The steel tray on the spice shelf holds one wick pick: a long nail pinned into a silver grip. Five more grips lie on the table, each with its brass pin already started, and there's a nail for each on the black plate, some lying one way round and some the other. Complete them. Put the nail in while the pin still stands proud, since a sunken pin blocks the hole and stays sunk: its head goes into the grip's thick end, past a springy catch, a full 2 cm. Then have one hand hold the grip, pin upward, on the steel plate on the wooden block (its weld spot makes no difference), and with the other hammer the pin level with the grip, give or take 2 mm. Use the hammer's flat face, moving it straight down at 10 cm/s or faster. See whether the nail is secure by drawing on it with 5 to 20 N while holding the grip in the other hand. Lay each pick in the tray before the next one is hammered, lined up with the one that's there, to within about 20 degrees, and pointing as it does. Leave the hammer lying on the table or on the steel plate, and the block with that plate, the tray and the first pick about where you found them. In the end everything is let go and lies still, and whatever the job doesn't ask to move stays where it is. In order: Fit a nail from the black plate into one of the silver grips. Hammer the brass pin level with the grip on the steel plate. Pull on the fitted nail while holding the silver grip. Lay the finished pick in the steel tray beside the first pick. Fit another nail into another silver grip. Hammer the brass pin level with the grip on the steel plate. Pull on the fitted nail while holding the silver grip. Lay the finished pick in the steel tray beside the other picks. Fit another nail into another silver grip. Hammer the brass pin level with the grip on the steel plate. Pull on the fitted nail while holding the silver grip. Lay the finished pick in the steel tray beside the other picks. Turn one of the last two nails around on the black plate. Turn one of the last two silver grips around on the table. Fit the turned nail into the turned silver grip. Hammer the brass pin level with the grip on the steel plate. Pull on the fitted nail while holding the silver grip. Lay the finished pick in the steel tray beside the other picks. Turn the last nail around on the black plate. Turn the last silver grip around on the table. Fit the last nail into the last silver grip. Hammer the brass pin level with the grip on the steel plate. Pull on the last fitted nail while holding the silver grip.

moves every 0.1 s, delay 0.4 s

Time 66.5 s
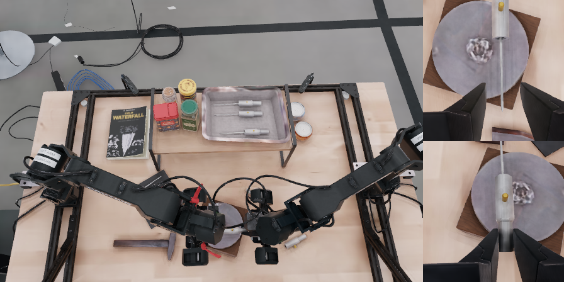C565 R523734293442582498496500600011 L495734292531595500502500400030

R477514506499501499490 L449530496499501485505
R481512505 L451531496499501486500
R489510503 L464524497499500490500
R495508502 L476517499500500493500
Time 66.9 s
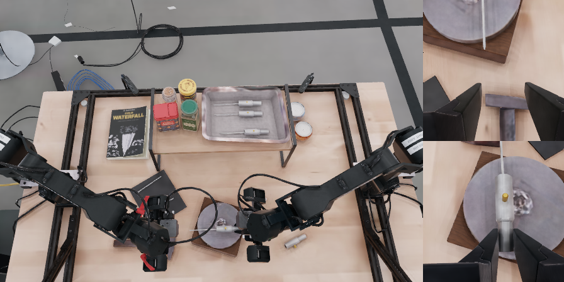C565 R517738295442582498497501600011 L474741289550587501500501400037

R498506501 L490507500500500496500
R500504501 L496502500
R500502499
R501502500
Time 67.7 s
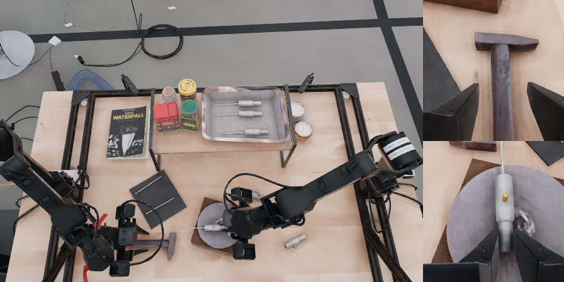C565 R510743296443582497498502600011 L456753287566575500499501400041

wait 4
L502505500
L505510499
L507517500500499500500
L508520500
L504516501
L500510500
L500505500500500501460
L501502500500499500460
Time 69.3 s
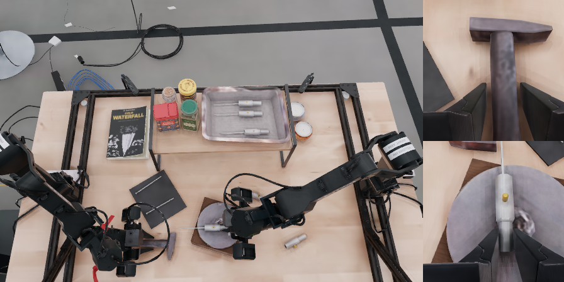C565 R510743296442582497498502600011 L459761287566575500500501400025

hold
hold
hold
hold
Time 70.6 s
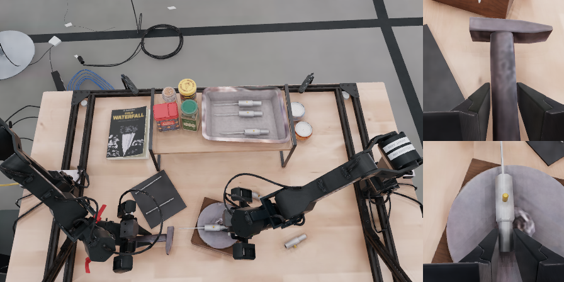C565 R510743296443582497498502600011 L458751290572569495507485401022

L542468495453498496490
L544470492453501499490
L544471492454504501490
L533478493466505502490
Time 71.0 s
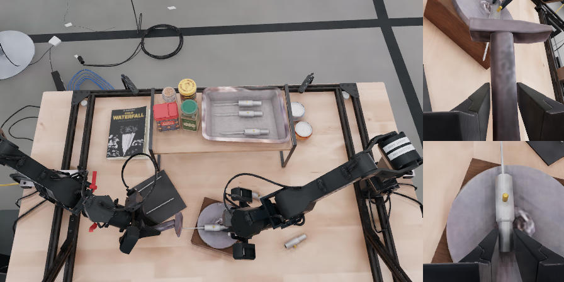C565 R510743296443582497498502600011 L468739292584547473513434426022

L523485495477504502490
L512493497490502501490
L505496500497500499490
L501498499
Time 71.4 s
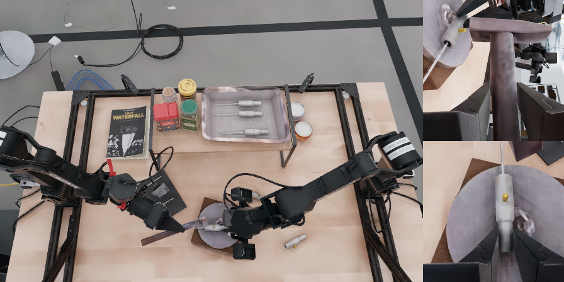C565 R510743296443582497498502600011 L485729289585520451512403481022

hold
L501498500
hold
hold
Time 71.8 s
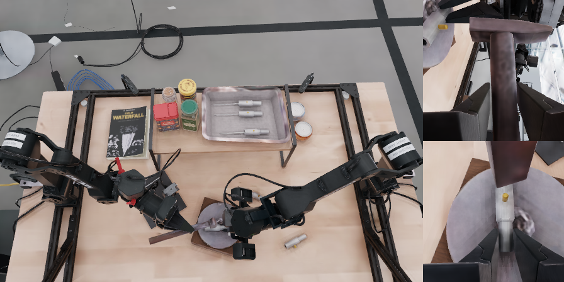C565 R510743296443582497498501600011 L490727288584514447513401495022

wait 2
L502494500
L503489501
L502488501
L500491500
L500526500
L500560500
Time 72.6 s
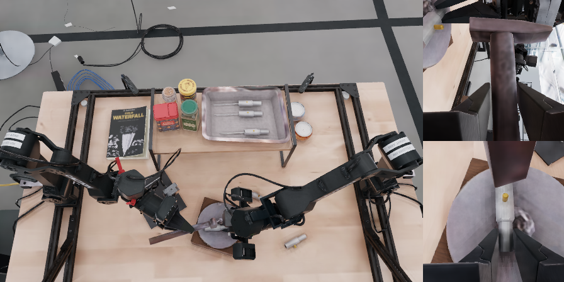C565 R510743296443582497498501600012 L490725288584513447513401495022

L498545500
L499513500
L500482500
L499459500
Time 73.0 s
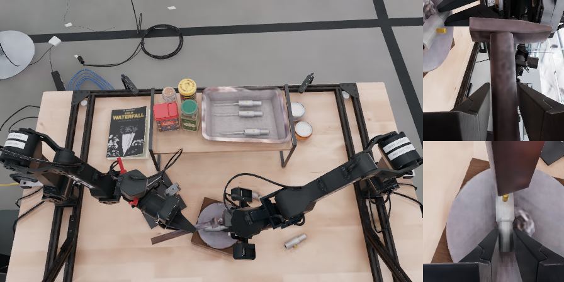C565 R510743296443582497498501600012 L491730288584514448513401495022

L499469500
L499488500
hold
hold
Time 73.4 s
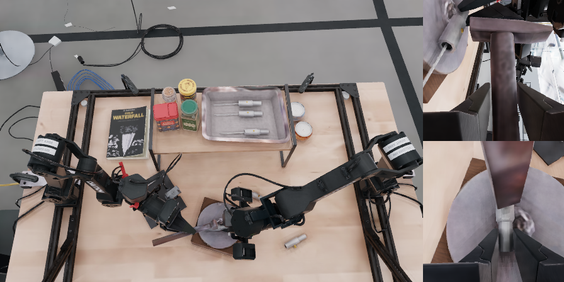C565 R510743296443582497498501600012 L491732288584513448512401495022

hold
hold
L493504501507499499490
L486508502514498498490
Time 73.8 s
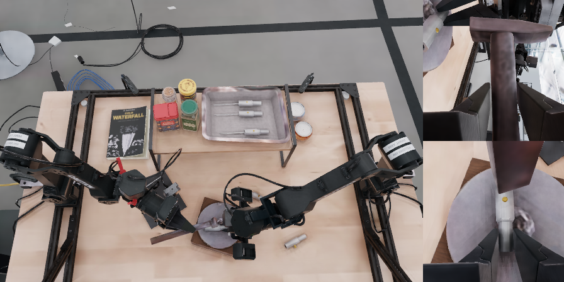C565 R510743296443582497498501600012 L491727288584513448512401495022

L471517506529496498490
L460522508540495498490
L455527507547498500490
L455527506547500501490
L459530504546503504490
L463533501544505507490
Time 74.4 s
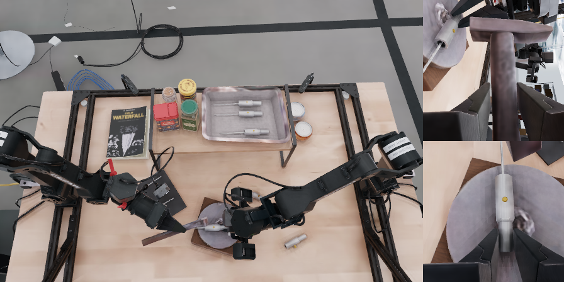C565 R510743296443582497498501600012 L482730289586525455511406468022

R500497500 L474534494542508510490
R500494501 L482535488540511511490
R500486500 L493532487532511511490
R499479500 L498530488524510510490
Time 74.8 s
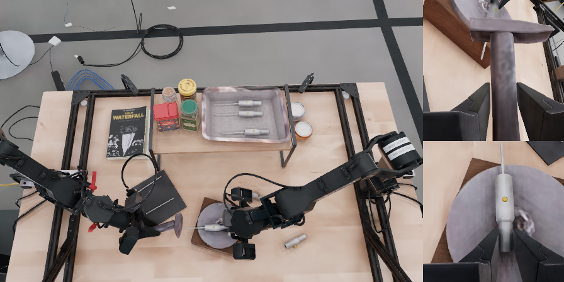C565 R510743296443582497498501600012 L464742292582553478512446417022

R499482500 L501523492512505506490
R499487500 L500518497505502503490
R499493500 L500511500
R499496500 L500507501
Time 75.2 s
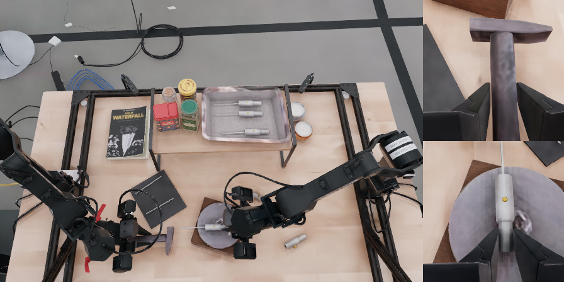C565 R511741297444583498498501600012 L458754288569572497503493400022

L500503500501501500516
L499503500501501500516
L500501500500500500513
L499501501
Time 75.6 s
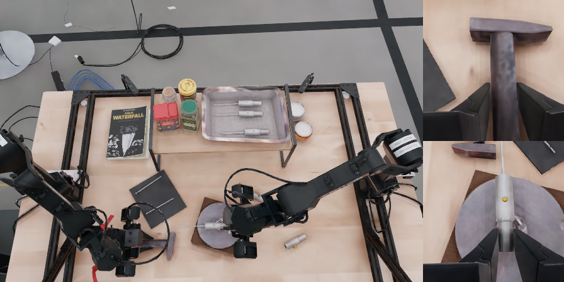C565 R511737297443582498498501600012 L458760287566575500499501400022

hold
hold
hold
hold
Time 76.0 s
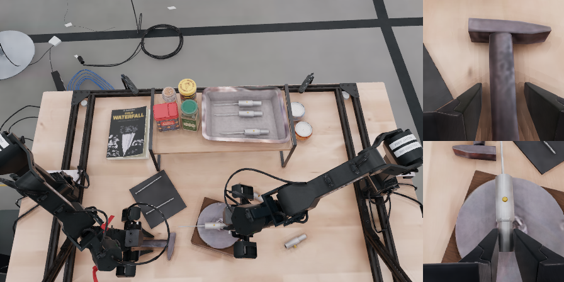C565 R511736297443582498498501600012 L458761287566575500499501400036

L500495500
L501490501
L508479503
L514471504
L524467508500499500495
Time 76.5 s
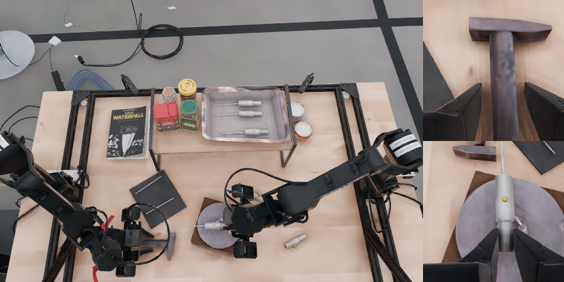C565 R511736297443582497498501600012 L458761287566575500499501400036

L530467510500499500495
L535468512500499499493
L536469512500499500495
L535475511500499500494
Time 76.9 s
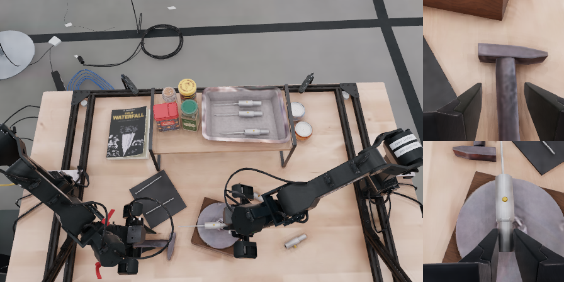C565 R511736297443582497498501600012 L462752289566576501500501400035

L534481509
L527496505
L521506502
L513510501
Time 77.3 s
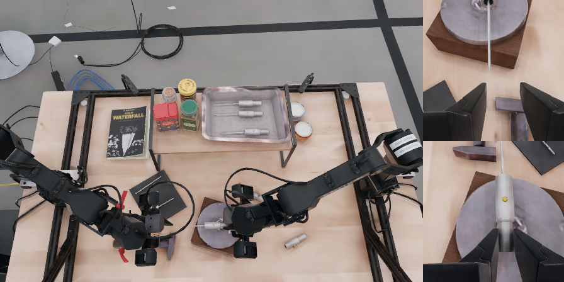C565 R511736297443582497498501600012 L476740293566575501502500400027

L509507500
L503504500
L501501499
hold
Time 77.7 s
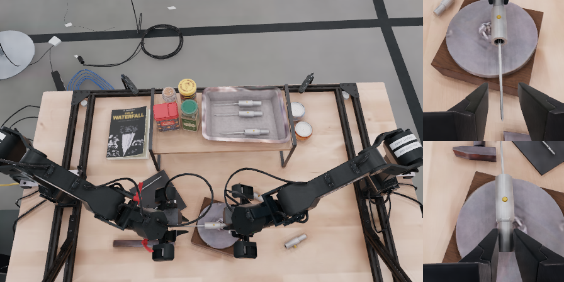C565 R511736297443582497498501600012 L486739296565576501502500400025

hold
L500500500500499500476
L501500500500499500476
L501500500500500500488
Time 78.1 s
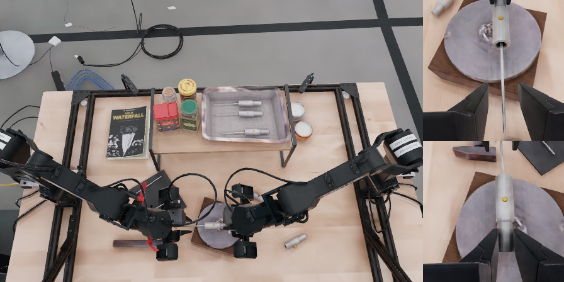C565 R511736297443582497498501600012 L487740296565576501502500400025

hold
L496500500
L492500500
L490500500
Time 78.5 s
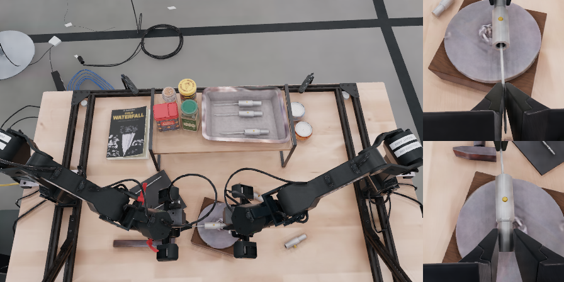C565 R511736296443582497498501600012 L487740296565576501502500400002

L490501501
R501502499 L493502500
R502502499 L496502500
R502502500 L498503500
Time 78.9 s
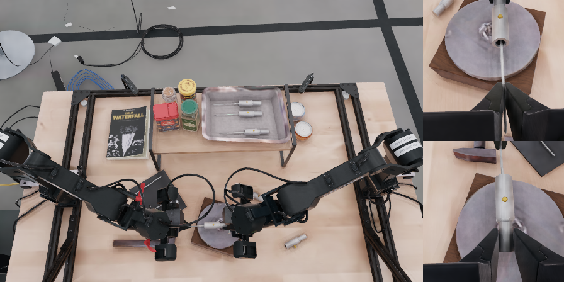C565 R510736297442582497498502600012 L486740296566575501502500400002

R503503500 L498502500
R503503500 L498503500
R503503500 L498503500
R502502500 L498503500
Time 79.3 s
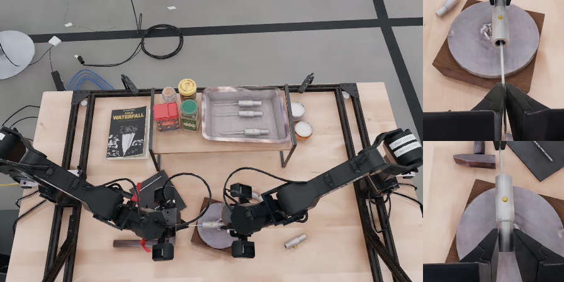C565 R509735297441581498498502600012 L485739296567574502503500400002

R503503500 L498503500
R503503499 L497503500
R503503499 L497503500
R502502500 L498503500
R503503499 L498503500
R503503499 L500503500
R503503500 L503503500
R503503500 L508502499
R502502499 L512501499
L509501500500500501514
L505500500500499500506
L500499500500499499511
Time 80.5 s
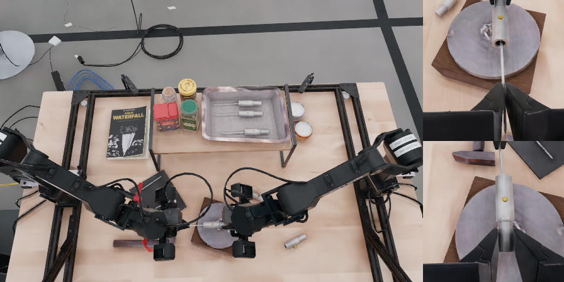C565 R510736297442582498498501600012 L486740296566575502503500400002

R501500501 L497499500500500500506
R509496503 L490494501501501500508
R518494505 L485489501502502500500
R523484518 L481492504511509504500
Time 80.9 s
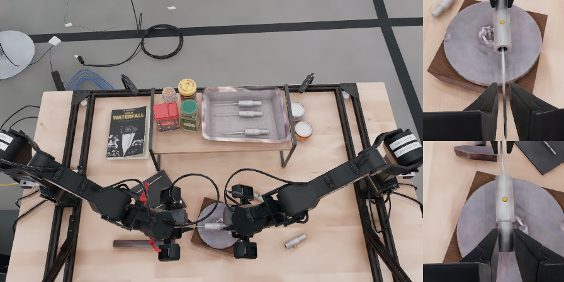C565 R511736296443582497497501600012 L488740296565576502502500400009

R525477530 L480496507520516506500
R522470541500500498490 L482504510529526510500
R520468545 L486509511533532512500
R520466550500500498490 L487512513533536514500
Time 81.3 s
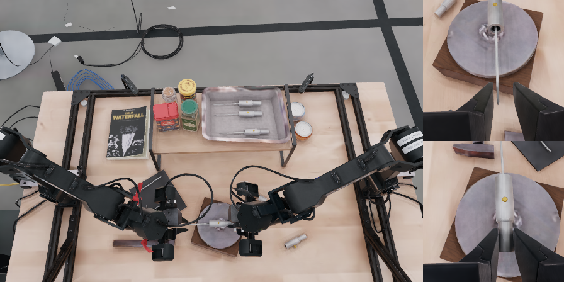C565 R515734298443582497498502600012 L484738296565576502500503400016

R520465552 L487513513532537514500
R521467554500500498490 L488512512529538515500
R520469556 L488512512527538516500
R519478558499500498490 L488512512524539516500
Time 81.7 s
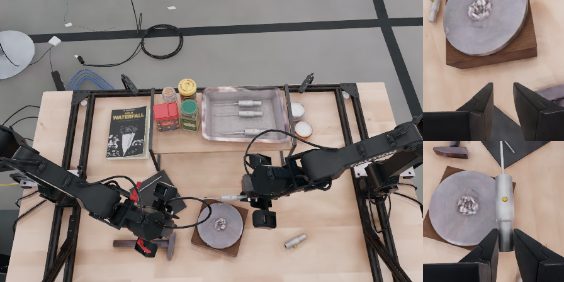C565 R523721315444583498498502600012 L478739300554584510460535415016

R517485559499500498490 L487512511522541516500
R514494559 L487513511519542517500
R511502558500499498490 L488512512517543517500
R508506543 L487512512515544517500
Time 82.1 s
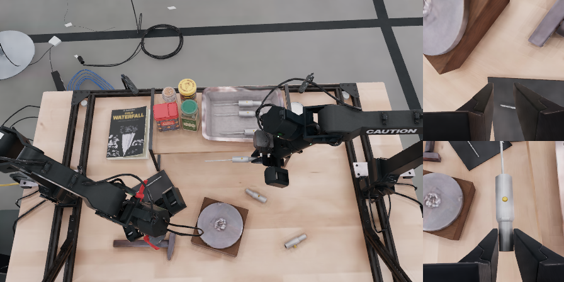C565 R529708338446584497499502600012 L473743304540590516417543465016

R505506528 L487512511513544516500
R501503512 L488512511509543515500
R500501504 L488512510507543515500
L490509508504532511500
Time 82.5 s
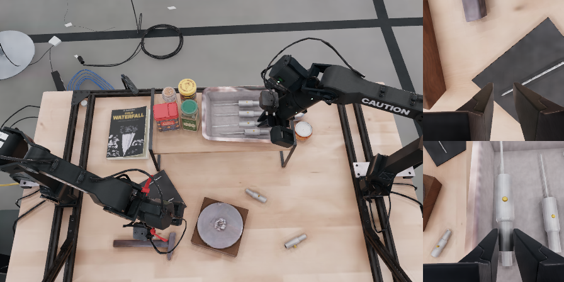C565 R534706361448585497499503600012 L468748308527595517407522528016

L493506505503522507500
L497503503501509503500
L498502501500504502500
hold
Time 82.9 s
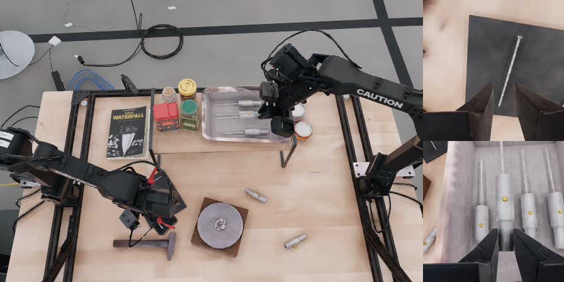C565 R534707367448585496498503600012 L463752311516598513437500577016

hold
hold
hold
R500506500 L504504502
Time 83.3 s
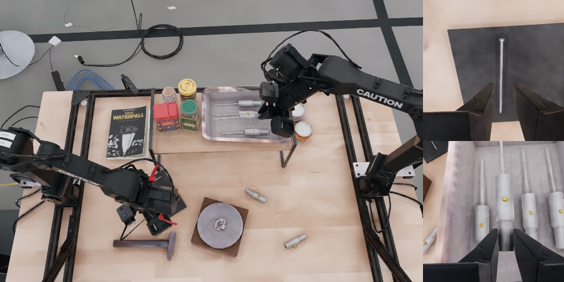C565 R534708366448585496498503600012 L462753312513598512448496585016

R500512500 L507508504
R500518499 L509514505
R501522500 L510518505
R501519500 L505515503
R500514500 L500510501
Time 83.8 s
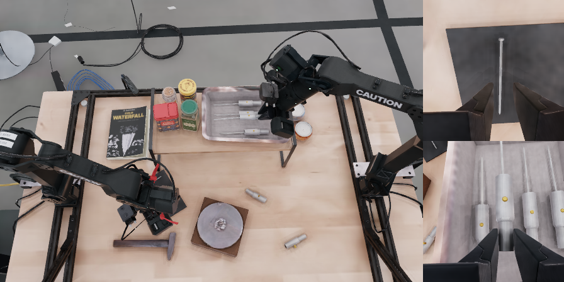C565 R534709366448585496498503600012 L463755312513598512447496585016

R500507501 L499505499
R500505501 L498503500
R500502500500500500514 L499503501500500501484
R500502500500500500505 L499503501500500501484
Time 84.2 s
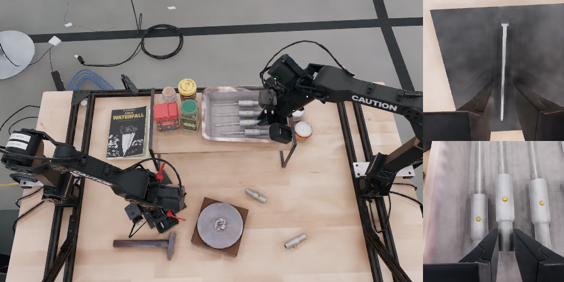C565 R535717366448585496498504600012 L466760314513598512447497585016

L498504501501500501493
L498503501
L497503501
L497503501
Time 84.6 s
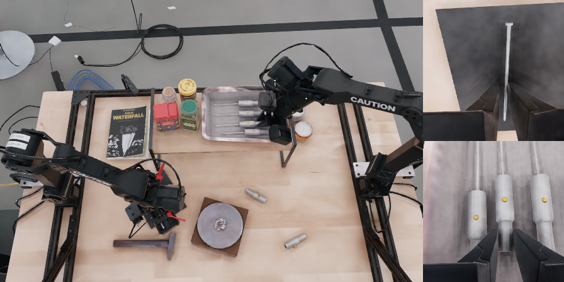C565 R535719366448585496498503600016 L466760313514598511448498585005

L497503501
L497503501
L497503501
L497503501
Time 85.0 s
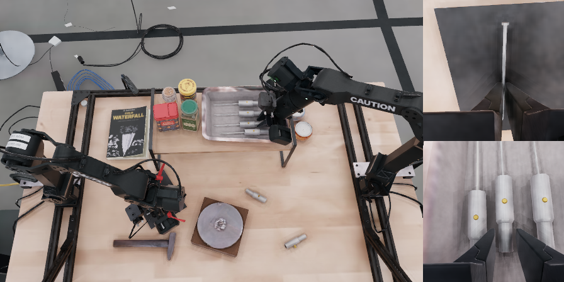C565 R535719366448585496498503600016 L466760314514598512448498585002

L497503501
L497503501
R500493500 L497498501500499501500
R500488500 L497492501500498501500
R500478495500496498500 L499487500497486501500
R500472490500492497500 L501482498494475501500
R501477477501479493500 L501486496493461501500
R502485467502470490500 L501492495492452502500
R503493459504463487505 L500496495492447502500
R504497458505461487505 L500496495492446503500
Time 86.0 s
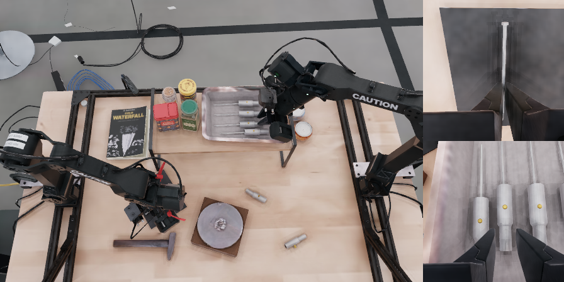C565 R534712365449586495495503600016 L466757314511599512438498579002

R504504460507460487506 L500498495494447504500
R504508462509459489500 L501499495495447505500
R503516467511459490500 L500500496497446505500
R503521471512460492500 L501499496498446505500
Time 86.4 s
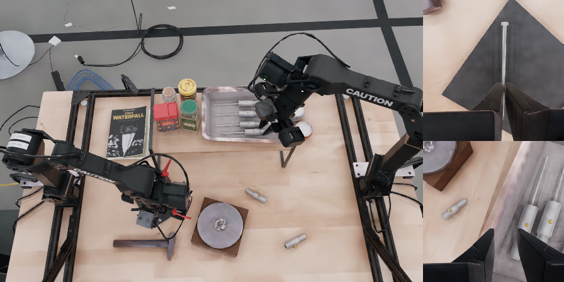C565 R535707351468592480455503589019 L466753313503600508403501523002

R503530475513460494505 L501500495499447506500
R503536478514460495505 L501500495499447506500
R503540481515460497506 L500501497501446507500
R503542483515460499500 L501502498502446508500
